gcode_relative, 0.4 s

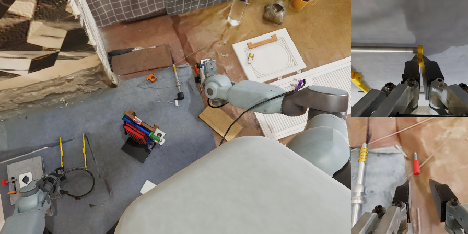R 507 -365 72, 56 -19 -81, -33 -94 0, 25. L 463 379 11, 46 -19 -87, 36 93 -1, 5. Camera 98 18 1202, 25 -15 -96, -52 -85 0

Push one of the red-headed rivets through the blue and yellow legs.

T1 G91 G1 X0.0 Y0.0 Z0.0 A0.0 B0.0 C0.0 S25.9
T2 G91 G1 X0.0 Y0.5 Z29.6 A0.2 B0.2 C-0.1 S0.0
